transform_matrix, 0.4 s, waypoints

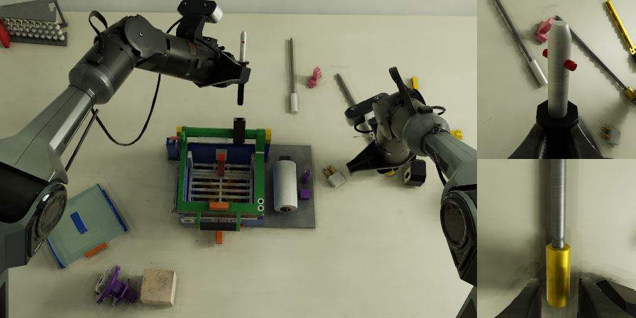R 376 -308 28, 6 -25 -97, 35 -90 26, 24. L 468 -20 173, 26 -69 -67, -51 -69 52, 14. Camera 3 2 849, 42 -3 -91, 0 -100 4
right matrix: 0.933 0.355 0.061 0.376 0.358 -0.899 -0.254 -0.308 -0.035 0.258 -0.965 0.028; gripper: 0.024
left matrix: 0.823 -0.505 0.259 0.468 -0.206 -0.691 -0.693 -0.020 0.529 0.517 -0.673 0.173; gripper: 0.014

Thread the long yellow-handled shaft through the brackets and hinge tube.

right matrix: 0.935 0.347 0.077 0.376 0.355 -0.901 -0.251 -0.311 -0.017 0.262 -0.965 0.017; gripper: 0.025
left matrix: 0.824 -0.505 0.257 0.468 -0.207 -0.690 -0.693 -0.020 0.528 0.518 -0.673 0.173; gripper: 0.000
